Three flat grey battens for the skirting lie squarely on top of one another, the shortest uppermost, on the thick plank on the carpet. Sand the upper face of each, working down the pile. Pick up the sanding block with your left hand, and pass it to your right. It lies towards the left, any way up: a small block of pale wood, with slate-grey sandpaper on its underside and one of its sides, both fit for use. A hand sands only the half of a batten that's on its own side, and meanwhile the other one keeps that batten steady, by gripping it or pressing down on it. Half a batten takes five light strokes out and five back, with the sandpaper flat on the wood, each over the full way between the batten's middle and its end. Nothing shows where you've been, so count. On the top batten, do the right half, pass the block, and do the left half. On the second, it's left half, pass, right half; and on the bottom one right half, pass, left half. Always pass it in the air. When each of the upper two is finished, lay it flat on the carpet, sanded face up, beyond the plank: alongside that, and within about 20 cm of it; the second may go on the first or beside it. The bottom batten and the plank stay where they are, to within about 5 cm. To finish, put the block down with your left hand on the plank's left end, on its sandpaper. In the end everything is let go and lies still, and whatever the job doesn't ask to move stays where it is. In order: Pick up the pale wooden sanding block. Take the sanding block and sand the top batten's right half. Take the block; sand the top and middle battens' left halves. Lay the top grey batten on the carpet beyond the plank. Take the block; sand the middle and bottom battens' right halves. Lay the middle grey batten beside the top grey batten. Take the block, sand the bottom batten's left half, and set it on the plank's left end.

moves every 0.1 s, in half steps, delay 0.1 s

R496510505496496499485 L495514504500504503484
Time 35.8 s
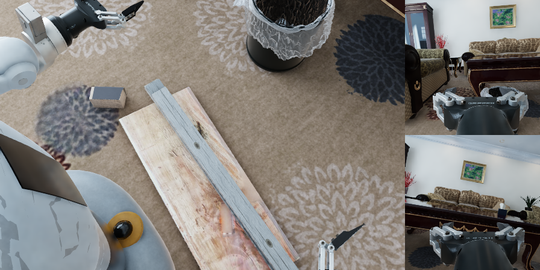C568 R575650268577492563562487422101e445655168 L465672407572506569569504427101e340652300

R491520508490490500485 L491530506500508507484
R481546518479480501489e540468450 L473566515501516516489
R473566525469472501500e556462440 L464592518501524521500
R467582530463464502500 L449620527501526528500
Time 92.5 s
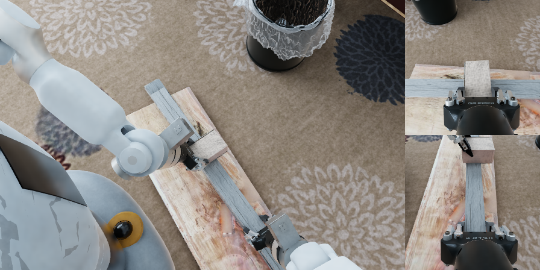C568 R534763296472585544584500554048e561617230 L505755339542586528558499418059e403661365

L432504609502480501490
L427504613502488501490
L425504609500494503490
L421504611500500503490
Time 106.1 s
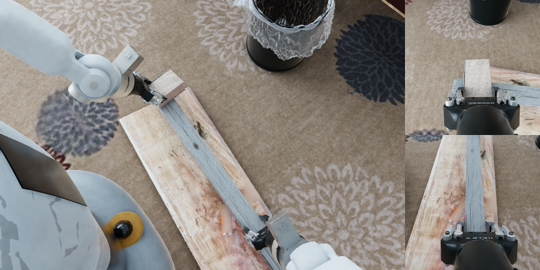C568 R534763296472585544584500554048e561617230 L475756384540586531565498424059e379633380

L540500417498536499500
L553500404498540499500
L558500404498538499500
L564500400498532499500
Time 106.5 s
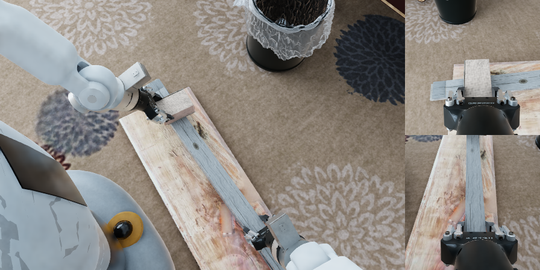C568 R534763296472585544584500554048e561617230 L483756368546586520544498410059e382635380

L564500400498528499500
L565500398498522499500
L562500402498516499500
L565500398498508499500
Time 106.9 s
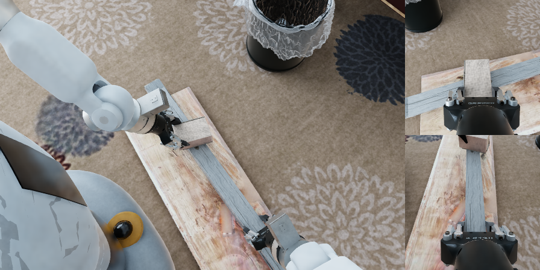C568 R534763296472585544584500554048e561617230 L496756349549586511527497404059e393643378

L564500400
L564502396500496500500
L563502397500492500500
L550500415498492499500
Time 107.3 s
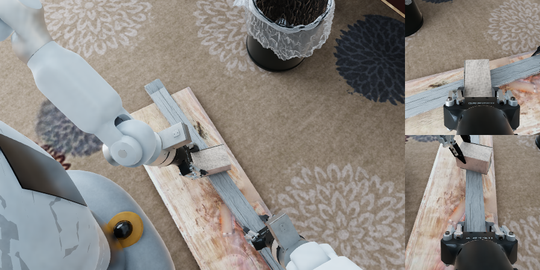C568 R534763296472585544584500554048e561617230 L509756329549586512528498404059e407654372

L532500434500492500500
L501502488503486502500
L479502524503482502500
L457502576503466502500
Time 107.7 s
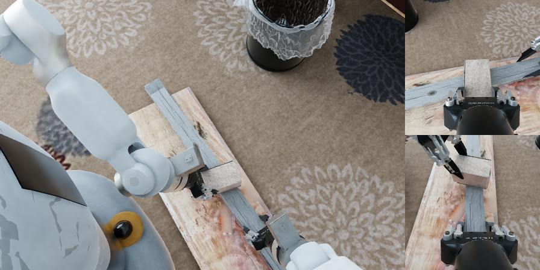C568 R534763296472585544584500554048e561617230 L513756320548586517536499407059e414661365

L445500599500456500500
L442500612500458500500
L442502612500462500500
L441500614502470501500
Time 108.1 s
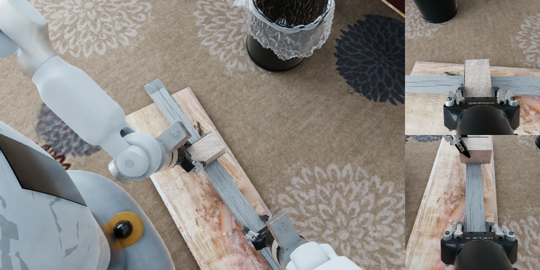C568 R534763296472585544584500554048e561617230 L502756341541586530561499421059e405658369

L439500617502478501500
L434502616500488500500
L428502614
L421500613502502501500
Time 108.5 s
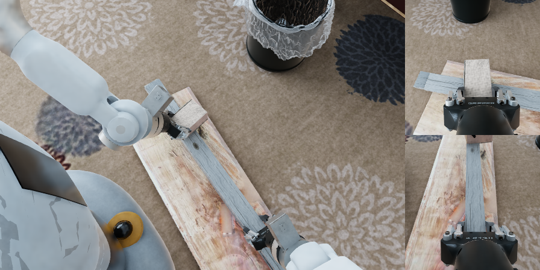C568 R534763296472585544584500554048e561617230 L490756364537586535570499429059e393648375

L420500612500506500500
L436500587498508499500
L452500564497506500500
L482500511498510499500
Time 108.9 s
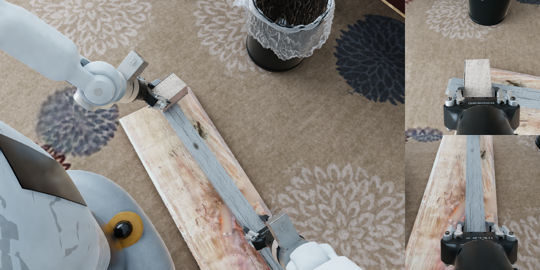C568 R534763296472585544584500554048e561617230 L477756383538586533568498427059e381635379

L499502479498514499500
L526502437498526499500
L539502422500534500500
L554502406498538499500
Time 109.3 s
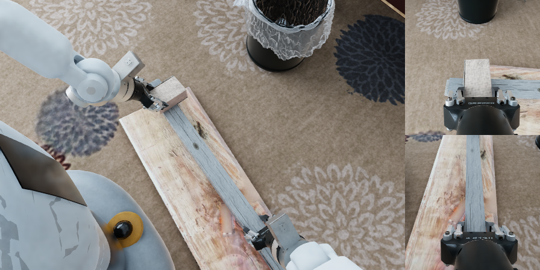C568 R534763296472585544584500554048e561617230 L477756378543586527556498417059e380633380

L558500404498538499500
L561500400498534499500
L561502400498528499500
L562502399498520499500
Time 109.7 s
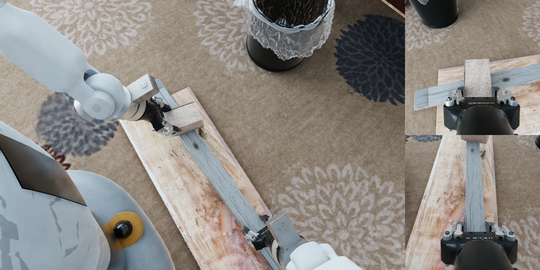C568 R534763296472585544584500554048e561617230 L489756359549586515534497406059e387638380

L559500399498514499500
L562500396497508500500
L562500399
L564500396498498499500
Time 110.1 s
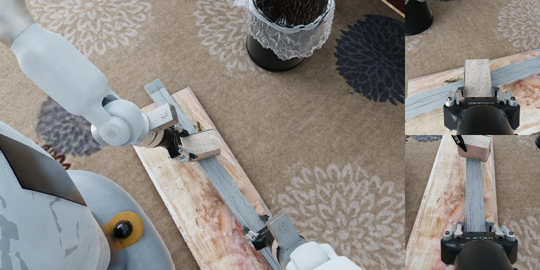C568 R534763296472585544584500554048e561617230 L502756340550586511527497404059e400647377

L562502399500494500500
L546502417500492500500
L534500435500492500500
L513496470
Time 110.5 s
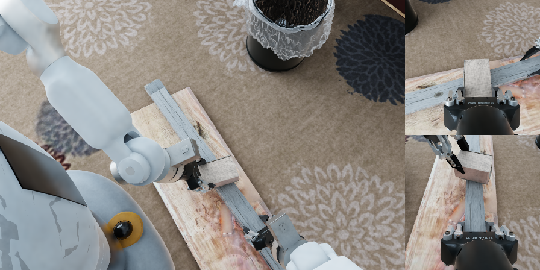C568 R534763296472585544584500554048e561617230 L513756322549586514531498405059e413658369

L507488488
L502492501
L503494500
hold
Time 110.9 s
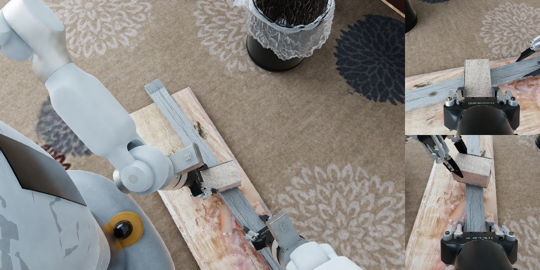C568 R534763296472585544584500554048e561617230 L514755319548586514532498405059e415660367

hold
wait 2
R500500500500500500521 L503486500500500500490
R500500500500500500521 L500472500
R492498511500500500518 L488462526498496499490
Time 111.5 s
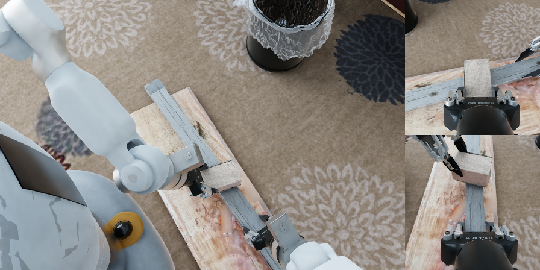C568 R534763296472585544584500554056e561617230 L513753319548586514532498405059e415659368

R487498520500500500506 L472460554498492499490
R465494549 L457468583500486500490
R452492566 L449474590500484500490
R437494583 L446480594500484500490
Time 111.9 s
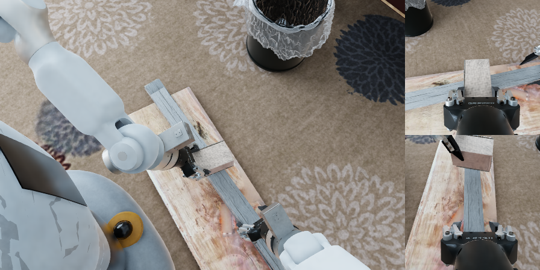C568 R530762303473586544585500553067e560618234 L507747332547587518539498408059e407652374

R436500584 L449482594501484498490
R445504576 L457484580501486498490
R459506564 L462486567500488500490
R476508542 L476488545500492500490
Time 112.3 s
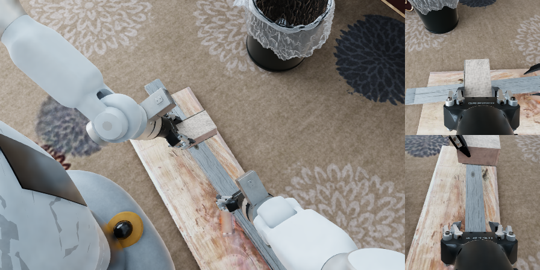C568 R517762319472585544584500554067e557621244 L496744350545586523549498413059e395643379

R485506526 L487492530
R498504509500500500460 L496496509
R503500502500500500460
R504500498500500500460
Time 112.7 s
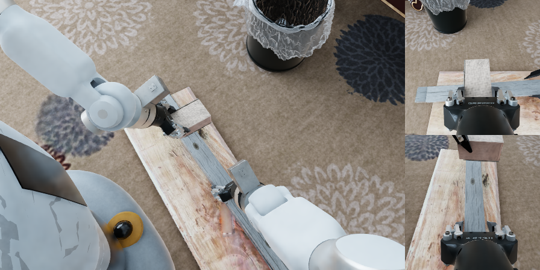C568 R514763324471585544584500554052e556623248 L493742356544586525551499414059e391639380

R504500498500502500460
R503500500500502500460
R504500501498500499460
hold
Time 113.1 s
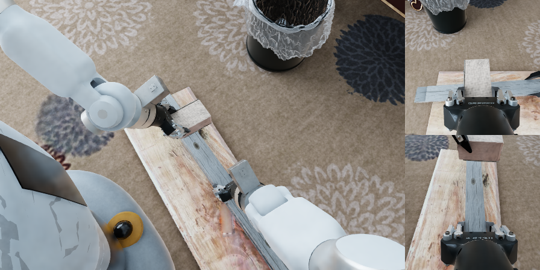C568 R514763324471585544584501554048e556623248 L493742355544586524551498414059e391639380

hold
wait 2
R503490500
R503482500
R522472514502502501490
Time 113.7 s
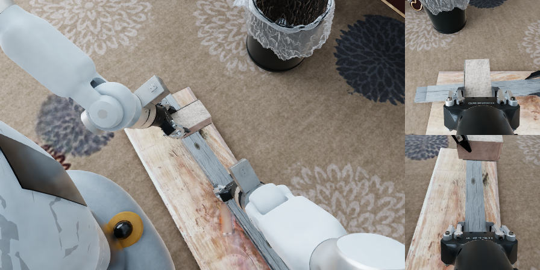C568 R515763323472586543584501554048e556623248 L493742355544586524551498414059e391639380

R538468529
R572484550503504500490
R593500563504506498490
R600512566504508498490
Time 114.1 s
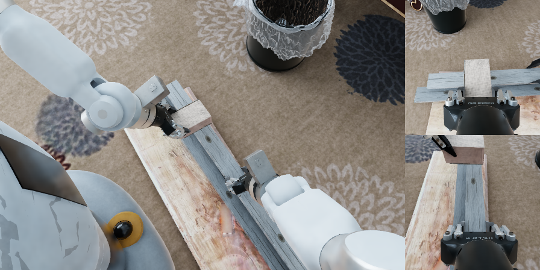C568 R525759329472586543585501552048e556621249 L493742355544586524551498414059e391639380

R597516564503508500490
R574540549
R552560534
R520576513
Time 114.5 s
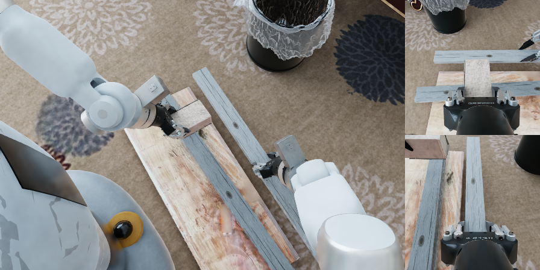C568 R541765339474586545587500549048e551629255 L493742355544586524551498414059e391639380

R509578504
R505554504e455564506
R505532504
R506510509
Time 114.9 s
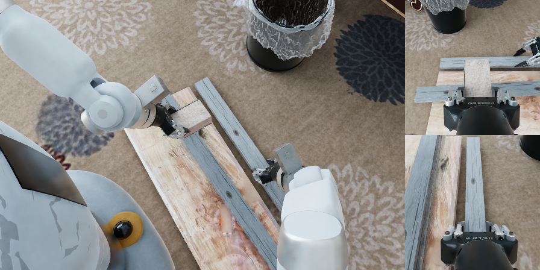C568 R543779339474586544587501549048e541643258 L493742355544586524551498414059e391639380

R500504507
R496500505
R494500505
R494498505
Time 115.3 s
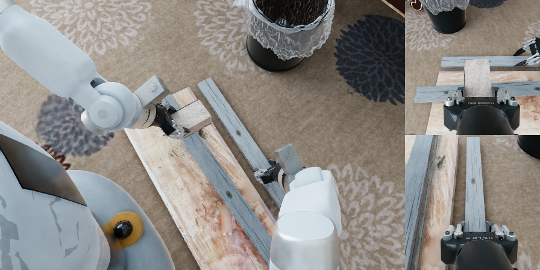C568 R544780340475586545587500549048e539645258 L493742355544586524551498414059e391639380

R494498505
R494498505
R494498505
R495498504
R496500502
hold
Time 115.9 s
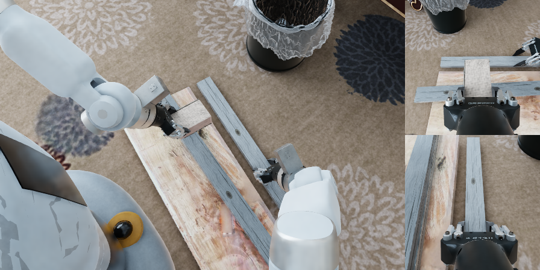C568 R543780340475586545587500549048e539645259 L493742355544586524551498414059e391639380

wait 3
R502498501500502500519
R502498501500502500519
R501500498500500500516
R504502495498500499505
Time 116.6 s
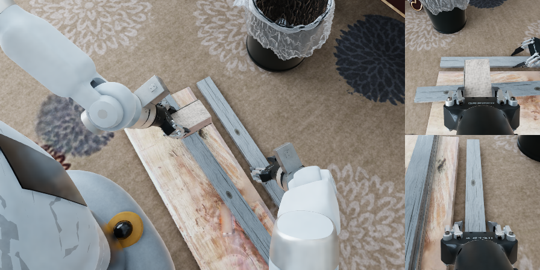C568 R543779341474585546587500548063e539645259 L493742355544586524551498414059e391639380

R504502495
R501502496
hold
R500486497
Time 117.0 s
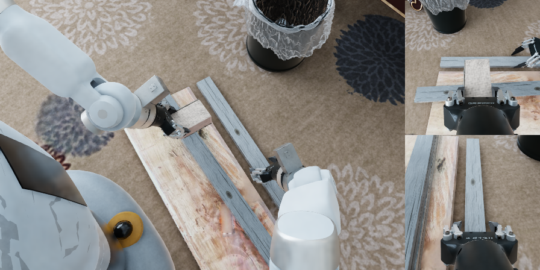C568 R543779341475585546588500548065e540644258 L493742355544586524551498414059e391639380

R500468497
R496428499
R488396499
R475400463500496503507
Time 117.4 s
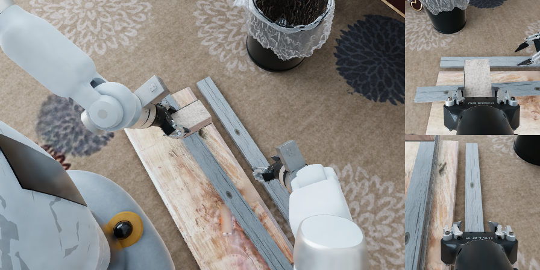C568 R544770340476586545588500547065e547636254 L493742355544586524551498414059e391639380

R461420425500494503507e559420416
R450464384498494503505e543448404 L510506487500502500490
R445484378502494504500 L518512473500504500490
R445498370500492503500 L536526439500512500490
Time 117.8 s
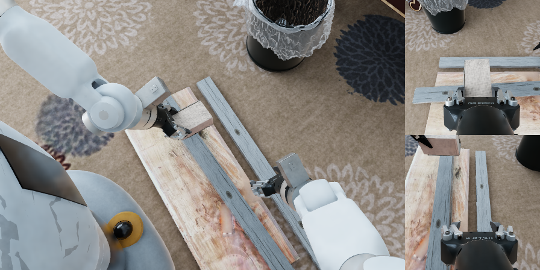C568 R540757323475586545587499550072e559621239 L495743354545586524550498414059e393641380

R451502367498494503500 L550538415500518500490
R463520409 L562546392499522502490
R476542446500498503500 L566550390500522503490
R487546478 L554550413502518501490
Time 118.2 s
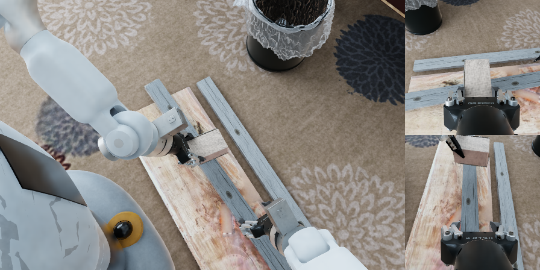C568 R532760301473586544585500553072e561618226 L506750335548586517539497408059e405650375

R497544490 L538552441502512501490
R499528502 L515544474
R499518502 L502532491
R500508503500500500460 L498516503
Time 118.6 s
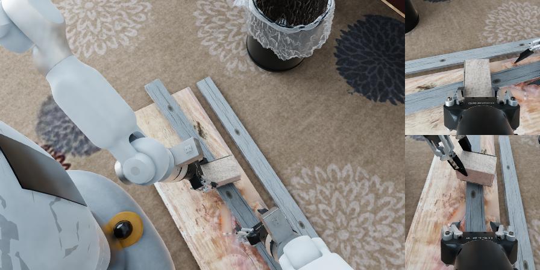C568 R531767299472586543584500553072e559623227 L514758324549586514532497405059e416657369

R500502503500500500460 L496508499
R498500503500500500460 L498502496
R498500503500500500460
R499500502500500500460
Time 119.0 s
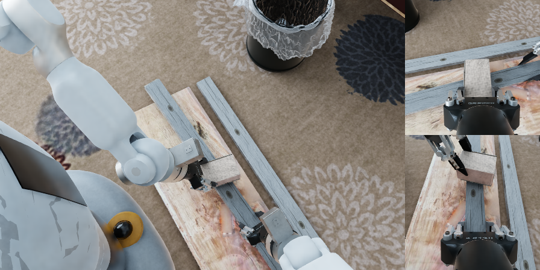C568 R532768299472586543584500554048e559624227 L513759325548586514532498405059e416657369

R499500502500500500460
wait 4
L499506502500500500504
L499512502
L487510520502490501500
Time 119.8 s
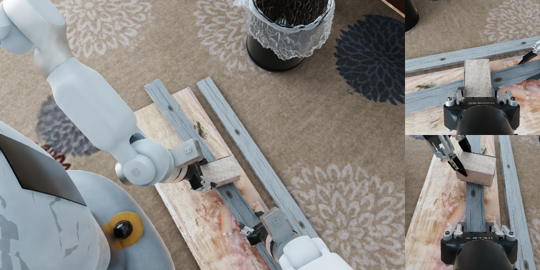C568 R532768299472586543584500554048e559624227 L513760324548586514532498405059e416657369

L473506539503480502500
L452502576503466502500
L434502606502454501500
L428502618502456501500
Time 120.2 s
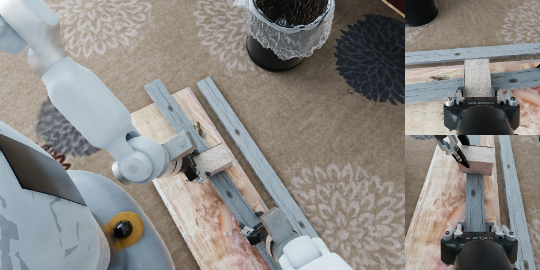C568 R532768299472586543584500554048e559624227 L507761335544586524549499413059e411657369

L428502618500462500500
L427502623502468501500
L427502623502476501500
L424502620500486503500
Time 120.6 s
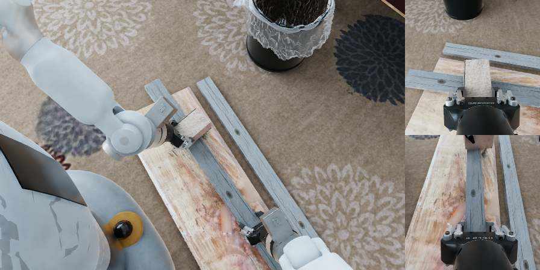C568 R532768299472586543584500554048e559624227 L493761359537586534569499428059e399650374

L417502623500492503500
L418500624502500501500
L417500623500504500500
L430500598500504500500
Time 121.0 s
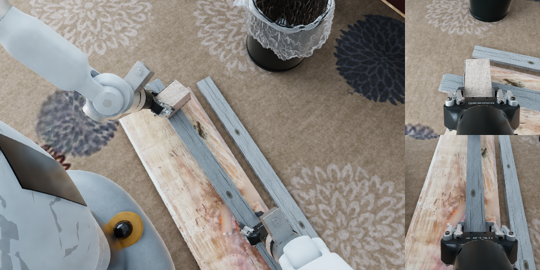C568 R532768299472586543584500554048e559624227 L477761382537586534571498429059e386638379

L445498572498504499500
L480498513497510498500
L496500482500514500500
L528500436498528499500
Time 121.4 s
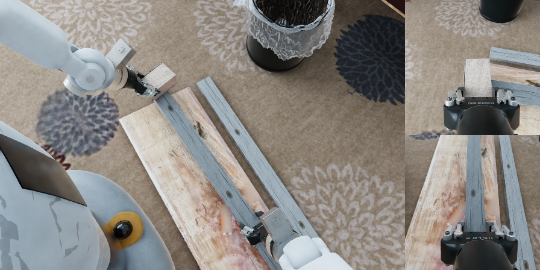C568 R532768299472586543584500554048e559624227 L469761392539586532567497426059e379630381

L546498417498536499500
L560498402498538499500
L565498398500538497500
L570498395500534497500
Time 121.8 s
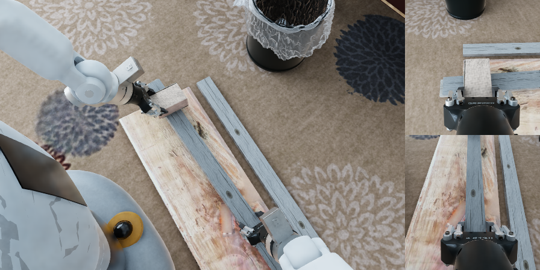C568 R532768299472586543584500554048e559624227 L476761378545586523549497413059e382632381

L567500395498530499500
L570498395498522499500
L567498395500516500500
L569498389498510499500
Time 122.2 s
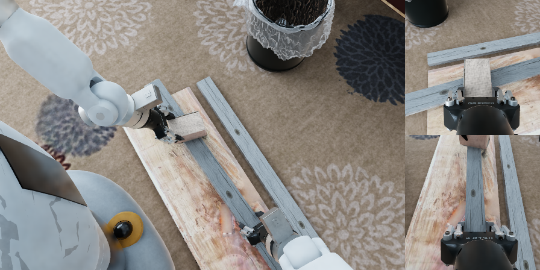C568 R532768299472586543584500554048e559624227 L492761355550586512528497404059e393640380

L571498391
L570500392499496502500
L568500394499492502500
L553498410498492499500
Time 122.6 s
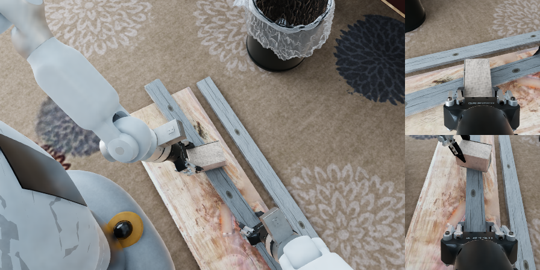C568 R532768299472586543584500554048e559624227 L506761333549586512528497404059e408651374

L536498432500492500500
L502502491503486502500
L479500531503480502500
L451502584503466502500
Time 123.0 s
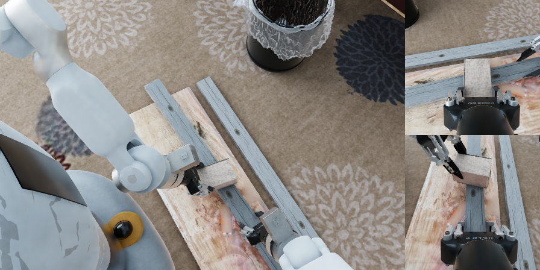C568 R532768299472586543584500554048e559624227 L511761322548586515534498406059e416659368

L442500609502454501500
L436500624502454501500
L437500623500460500500
L434500626500470500500
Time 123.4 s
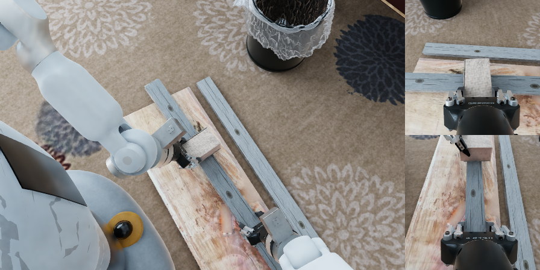C568 R532768299472586543584500554048e559624227 L499761345540586531562499421059e406655371

L433500628502476501500
L426500630502484501500
L423498627502492501500
L416498630502500501500
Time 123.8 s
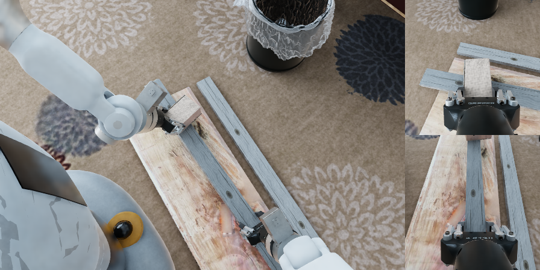C568 R532768299472586543584500554048e559624227 L485762370536586536572499431059e393645377

L418498624500506500500
L430498598500506500500
L448498571498504499500
L482500514497510498500
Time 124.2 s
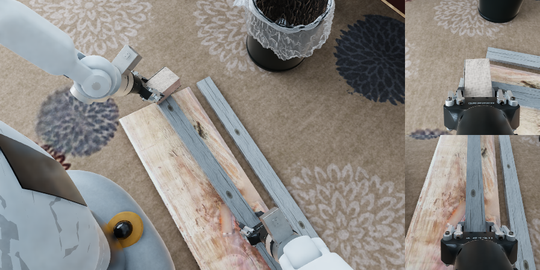C568 R532768299472586543584500554048e559624227 L471761390537586534570499429059e381633381

L499500482498514499500
L527500435498526499500
L541500416498536499500
L559500399498540499500
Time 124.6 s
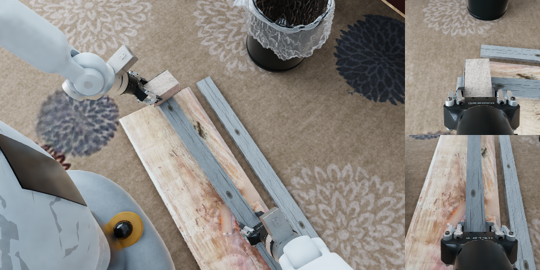C568 R532768299472586543584500554048e559624227 L472761386542586527558497419059e380631381

L563500397498538499500
L568498391498534499500
L567498392498530499500
L570500392498522499500
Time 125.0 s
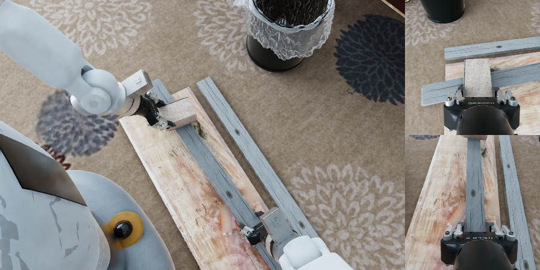C568 R532768299472586543584500554048e559624228 L485761365548586515535497406059e388636381

L569500396500516500500
L569498389498510499500
L568498388
L566500390497496500500
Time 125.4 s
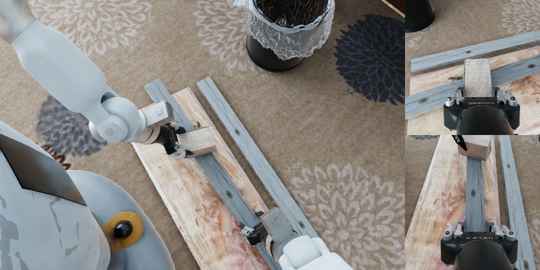C568 R532768299472586543584500554048e559624228 L499761344550586511526497403059e401645378

L568500391499494502500
L555498411500492500500
L536498432500492500500
L502502491503486502500
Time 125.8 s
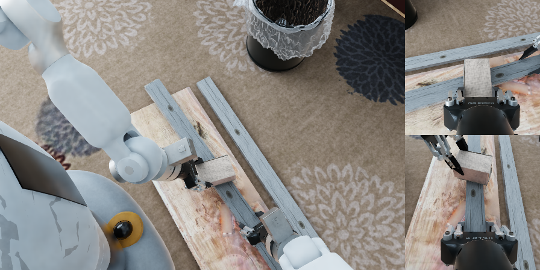C568 R532768299472586543584500554048e559624228 L511761324549586513530497405059e414656370

L480500533503480502500
L455500582503466502500
L443500608502454501500
L437500623500456500500
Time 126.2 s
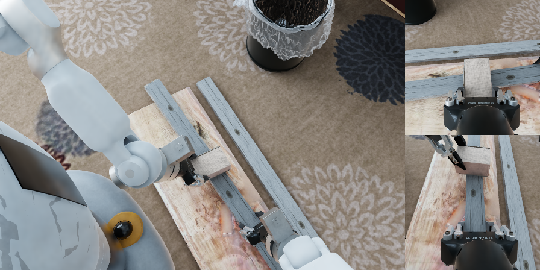C568 R532768299472586543584500554048e559624228 L505761333544586524548500412059e412657369

L438500621500460500500
L436500624500468500500
L436500624500476500500
L427498628502486501500
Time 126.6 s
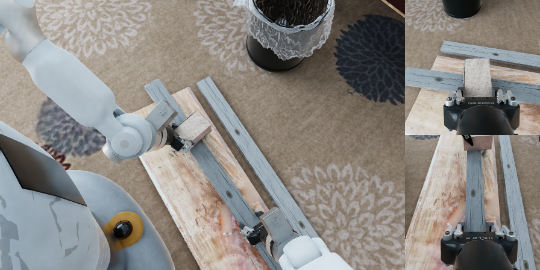C568 R532768299472586543584500554048e559624228 L493762357537586534569499427059e400651374

L426498624502494501500
L420498625502500501500
L418498621500504500500
L432498596500506500500
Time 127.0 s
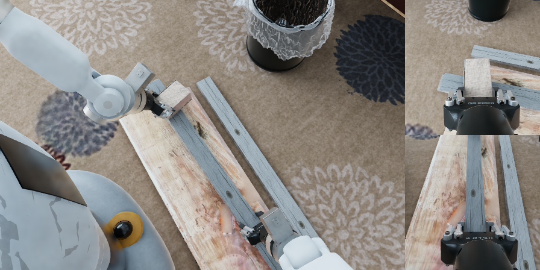C568 R532768299472586543584500554048e559624228 L478762382537587534571498429059e387638379

L448498571498504499500
L479492531
L491486516
L503488500
